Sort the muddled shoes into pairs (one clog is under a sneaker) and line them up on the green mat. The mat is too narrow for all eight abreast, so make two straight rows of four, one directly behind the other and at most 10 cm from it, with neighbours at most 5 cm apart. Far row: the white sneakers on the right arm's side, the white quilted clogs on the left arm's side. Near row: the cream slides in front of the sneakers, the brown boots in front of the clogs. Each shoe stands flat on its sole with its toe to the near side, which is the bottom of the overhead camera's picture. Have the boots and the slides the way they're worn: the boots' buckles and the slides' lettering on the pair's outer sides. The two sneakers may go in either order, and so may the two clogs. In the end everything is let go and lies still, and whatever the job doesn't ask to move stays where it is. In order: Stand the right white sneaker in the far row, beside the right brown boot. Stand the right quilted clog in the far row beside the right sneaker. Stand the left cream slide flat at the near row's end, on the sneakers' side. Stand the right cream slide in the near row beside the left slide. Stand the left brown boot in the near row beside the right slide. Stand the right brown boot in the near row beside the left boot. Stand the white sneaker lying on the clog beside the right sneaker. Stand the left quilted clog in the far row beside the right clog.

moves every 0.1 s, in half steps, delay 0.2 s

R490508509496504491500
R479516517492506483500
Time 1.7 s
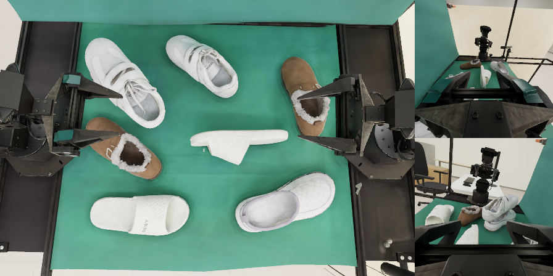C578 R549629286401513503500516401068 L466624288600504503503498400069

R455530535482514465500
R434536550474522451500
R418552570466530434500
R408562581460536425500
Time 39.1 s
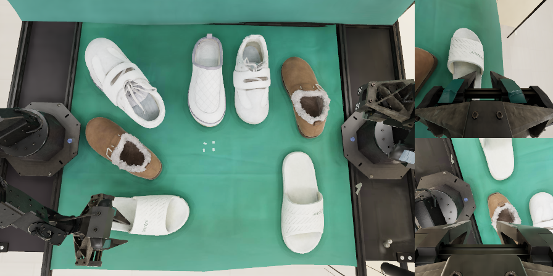C578 R589633288498600503596503472037 L458681227563575482497479402035

L522524497
L514514499
L508508500
L508502500
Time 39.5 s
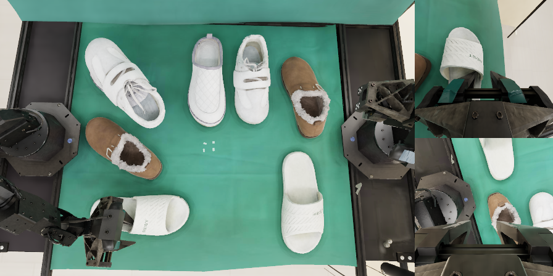C578 R589633288498600503596503472037 L462685226563575482497479402035

L507502503
L507504503500496502465
L505504503500498502465
L505502503500498500479
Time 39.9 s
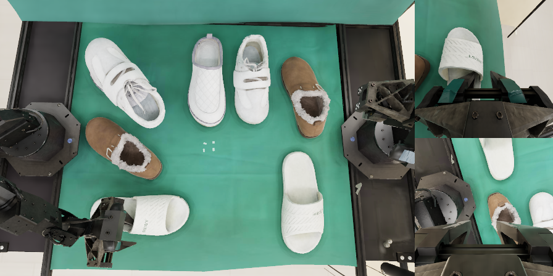C578 R589633288498600503596503472037 L462685225563575482496479402028

L502502502500498500493
L502502502500498500494
L502502502500500500494
L500492502
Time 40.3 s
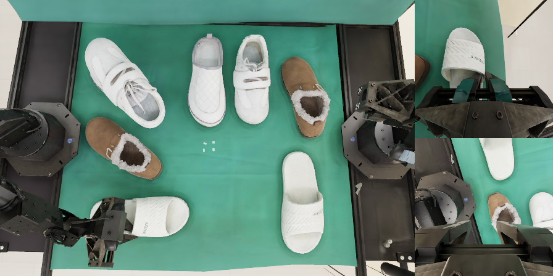C578 R589633288498600503596503472037 L462686225563575482497479402006

L501484504
L501462504
L502440500
L503434493495498497495
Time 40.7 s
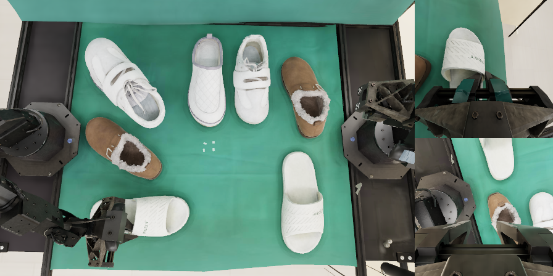C578 R589633288498600503596503472037 L462685226562576483497481402006

L501440494493496497495
L499460494494498499495
L498474492
L500482492
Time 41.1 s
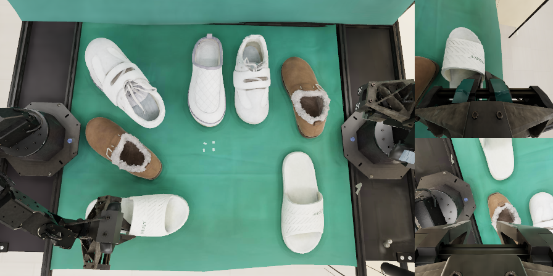C578 R589633288498600503596503472037 L463677227563576484498481402006

L501484494
L503484493
L503486493
L501490494
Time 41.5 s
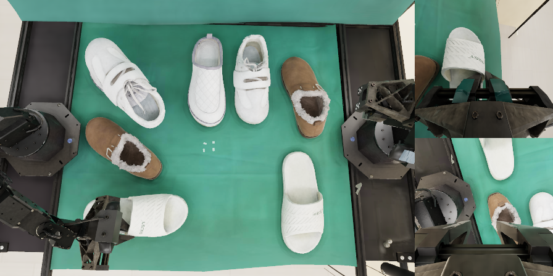C578 R589633288498600503596503472037 L462676227562577484499480402006

L501492496
L499496496
hold
hold
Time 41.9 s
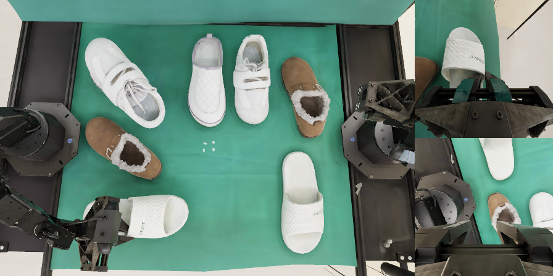C578 R589633288498600503596503472037 L463675226563576483498479402006

hold
L511498504508500498495
L520496506516502496495
L542492515530504497495
L559494523544504502495
L578494535554504512495
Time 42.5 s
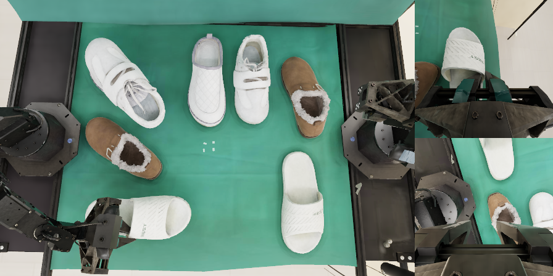C578 R589633288498600503596503472037 L465673226564575485494485401006

L585492540558504521495
L588492541552508537495
L583494540546512549495
L585492538530520559495
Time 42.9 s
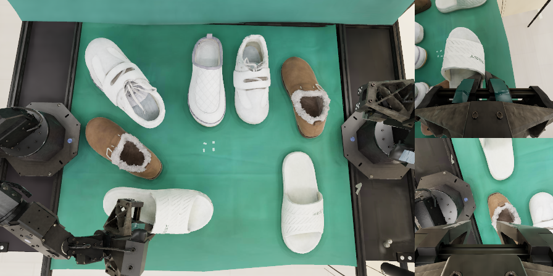C578 R589633288498600503596503472037 L478670231559581507486519403006

L581492533517526566495
L583490530497538566495
L582488526480546566495
L585488523462560556495
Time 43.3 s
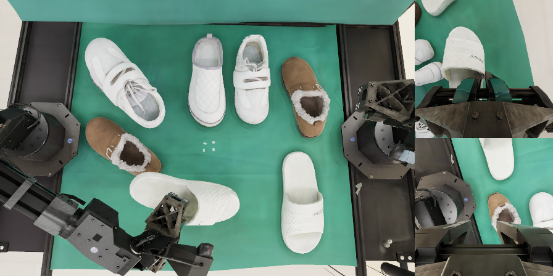C578 R589633288498600503596503472037 L492669238529594518458529414006

L583492522447568545495
L583504522434574527495
L583514520427574515495
L573526516428566500495
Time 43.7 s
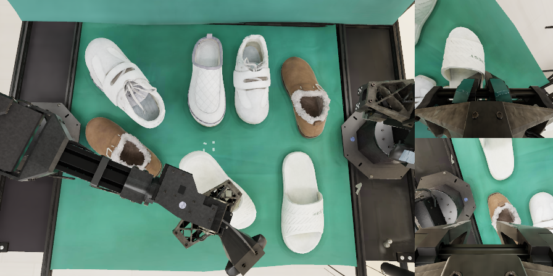C578 R589633288498600503596503472037 L505669242497600491422492438006

L567534513430560491495
L553536506439546485495
L542534505449536485495
L531530499462522488495
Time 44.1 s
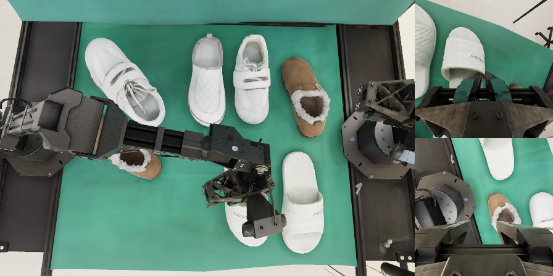C578 R589633288498600503596503472037 L518675245484589457404475484006

L522526497473514490495
L513522493482508494495
L508518492489502496495
L506510492491500498495
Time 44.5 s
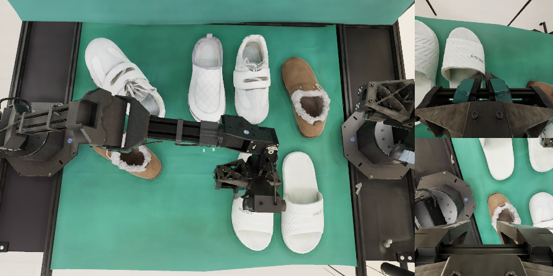C578 R589633288498600503596503472037 L522683246481580443402480504006

L505504495493498497495
L505504493496498499495
L503502493
L503502493
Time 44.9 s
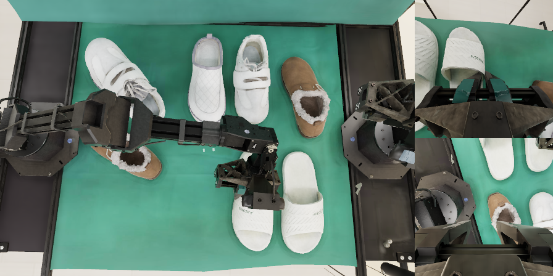C578 R589633288498600503596503472037 L522685246481579441402481506006

L501502494
L501502494
L501502494
L501500494
L501502496
L501502496
L501500496
L501500494
L501500494498498498521
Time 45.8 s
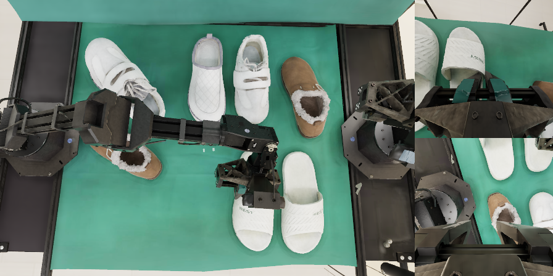C578 R589633288498600503596503472037 L523686246481578441402481505006

L499500494496498501521
L500490500496500501515
L499482506
L507466521
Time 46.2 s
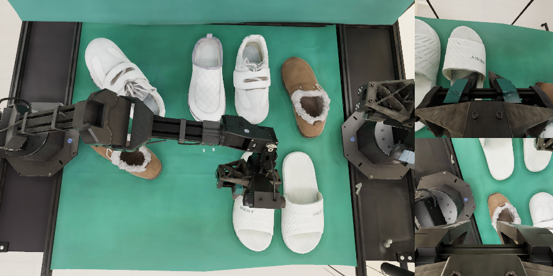C578 R589633288498600503596503472037 L523686246483578440402482504025

L513448532
L518432541
L515424546
L506428536500494500500
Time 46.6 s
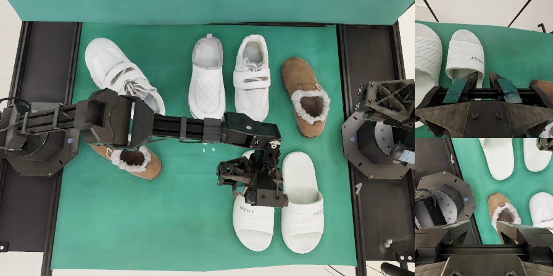C578 R589633288498600503596503472037 L524681248481578440402481506025

L497436523502490502500
L481446515507484505500
L466442514510478508500
L438448516518468514500
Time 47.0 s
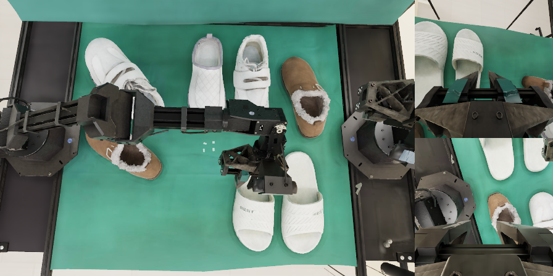C578 R589633288498600503596503472037 L524674253481578440403477501025

L417458521525460519500
L387464524534456521500
L363466528538456522500
L346470525540458522507
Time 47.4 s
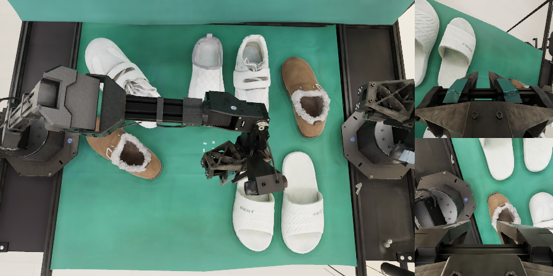C578 R589633288498600503596503472037 L513670256483583447409466477025

L338474527541460519507
L336480529543464517506
L337484531542468513500
L345494532539474509500
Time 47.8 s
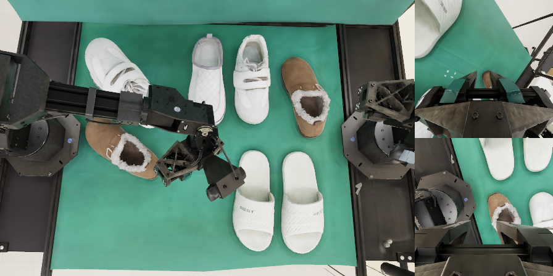C578 R589633288498600503596503472037 L487666262483592464425464444032

L355502529537476508500
L383516525530482505500
L408528521524488505500
L442536515515494503500
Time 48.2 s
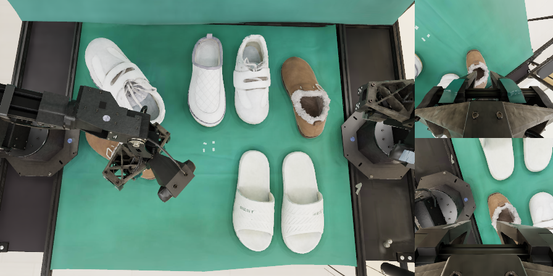C578 R589633288498600503596503472037 L461665267482597483439476425034

L463538510509498502500
L481526508
L489516505
L493508504
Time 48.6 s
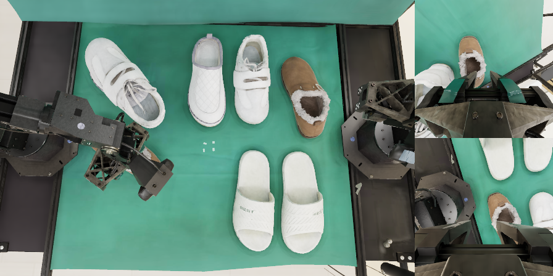C578 R589633288498600503596503472037 L452669269482598490443481420034

L495506503
L495504503
L495504503
L497504503
hold
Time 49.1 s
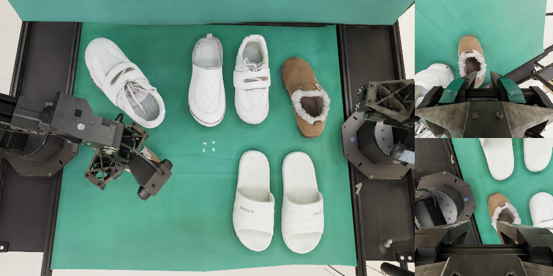C578 R589633288498600503596503472037 L451671269482598491443482420034

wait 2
L498506498
L498512498500498502500
L495520495
L494528493
L494534493
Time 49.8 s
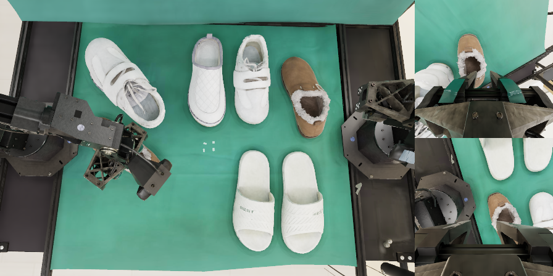C578 R589633288498600503596503472037 L450672269481598491443482420034

L492538494
L491538496
L491538496
L491536496
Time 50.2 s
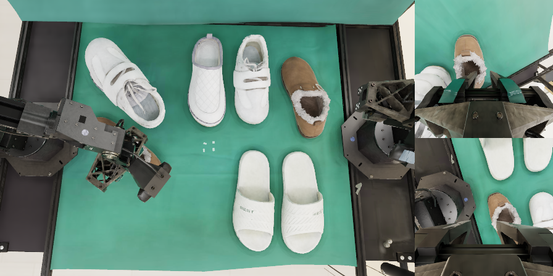C578 R589633288498600503596503472037 L449676269481598491443482420034

L491534496
L491528498
L493522497
L496514499
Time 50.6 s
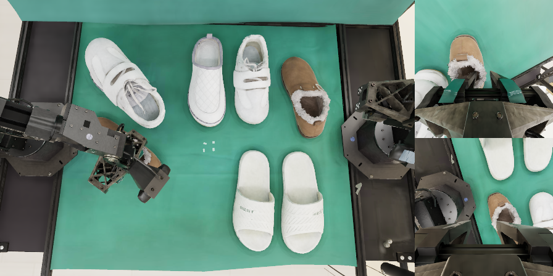C578 R589633288498600503596503472037 L448682268481598491443482420034

L496508499
L498506498
L498506498
L498504498500500502466
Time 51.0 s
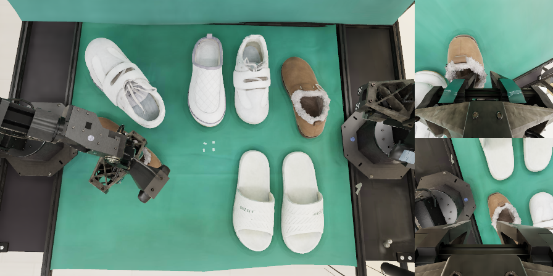C578 R589633288498600503596503472037 L448684268482598491444482419034

L498504500500500502466
L498504500500500502480
L498502500500500502493
L498502500500500502493
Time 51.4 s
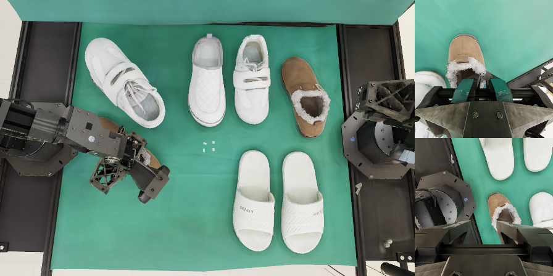C578 R589633288498600503596503472037 L447684267481598491444482419008

L500502502500500502493
L500490502
L500478502
L502448502
L508422500
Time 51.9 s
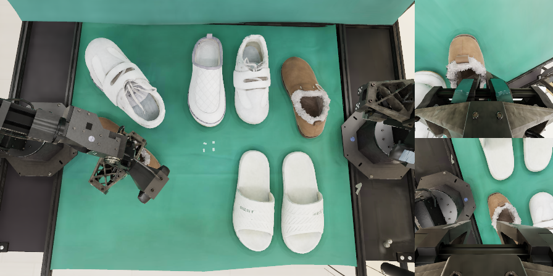C578 R589633288498600503596503472037 L447684267480598491444481419008

L510416500499498494493
L510424500499498494493
L511448502501498494493
L513468501501498494493
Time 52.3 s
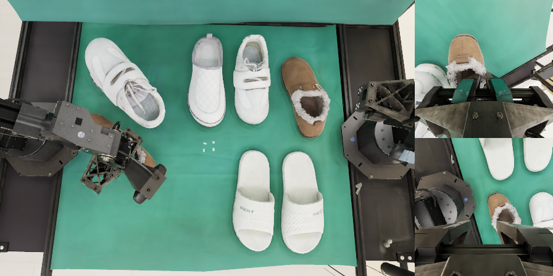C578 R589633288498600503596503472037 L446674267478597491444480420008

L512482499501500494493
L512486499499500494493
L512486497499500494493
L512486499499498494493
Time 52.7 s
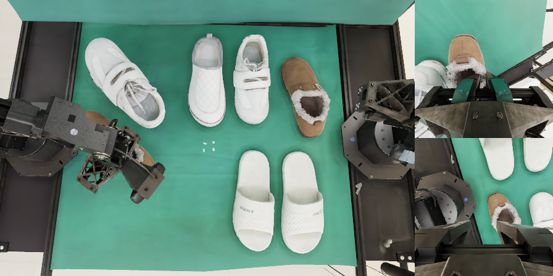C578 R589633288498600503596503472037 L446671268478597492444481419008

L508488500
L504494501
hold
hold
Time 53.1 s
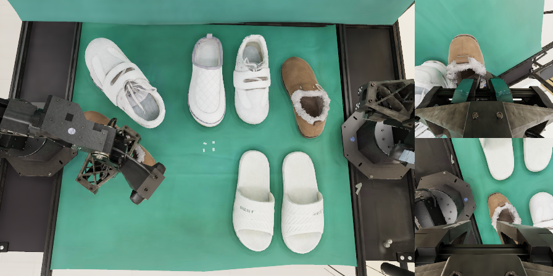C578 R589633288498600503596503472037 L447669268480598492444481420008

hold
L508498500502492498493
L518498500503486497493
L540502495507464494493
L560506492511446493493
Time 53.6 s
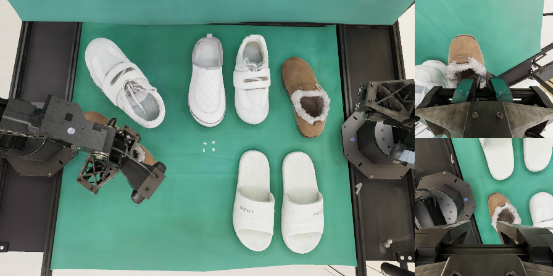C578 R589633288498600503596503472037 L447669267480598491445482419008

L583514487512422491493
L601518485512408489493
L613522482508398488493
L617524481503394487493
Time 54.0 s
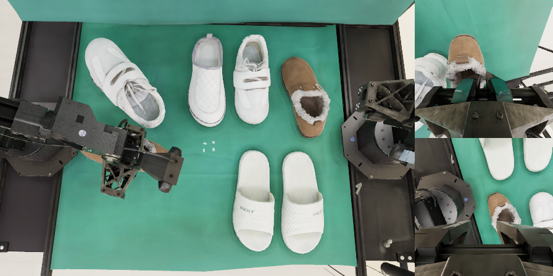C578 R589633288498600503596503472037 L459669266490599493482491402008

L621524480499392486493
L621524480497392486493
L619522481491396488493
L617520481487398487493
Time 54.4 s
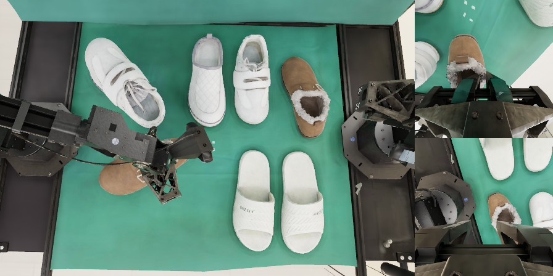C578 R589633288498600503596503472037 L480672263503600493549492413008

L609518485485406487493
L601516485483414488493
L582516489483432489493
L568516491486446491493
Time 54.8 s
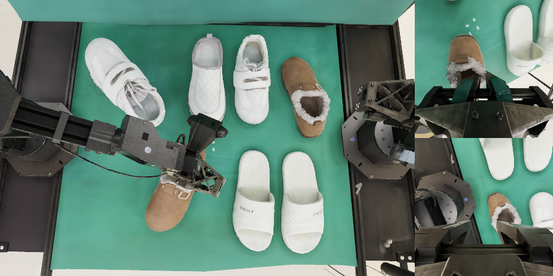C578 R589633288498600503596503472037 L498675260514599492588484455008

L548520493490464492493
L536524496492476494493
L520528499497488497493
L512528499500494498493
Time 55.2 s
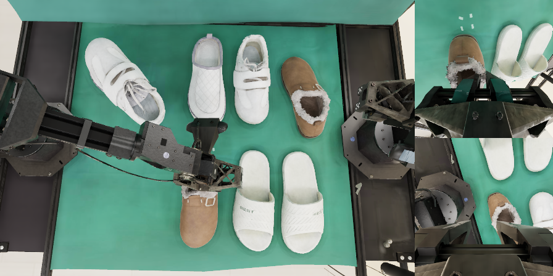C578 R589633288498600503596503472037 L511679258523597490597476494008

L506524501
L506518501
L502514500
L500512500
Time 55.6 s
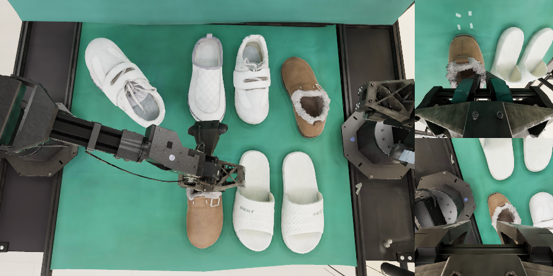C578 R589633288498600503596503472037 L513683258524597490597476498008

L500510500
L500508500
L500508500
L500508500
L498508500
L498508498
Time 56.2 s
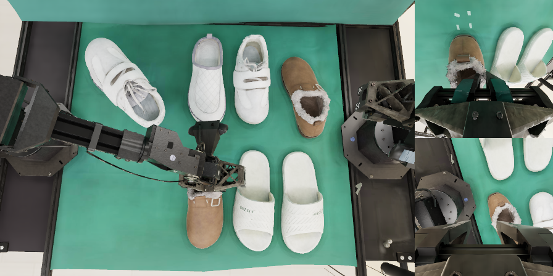C578 R589633288498600503596503472037 L513683258525596490597475499008

L498506500
R489510507500498502500 L498508500500500500517
R482520512502496502500 L497508503500500500517
R464544529506490501500 L492498502500500500513
R450562542510482500500 L489486505
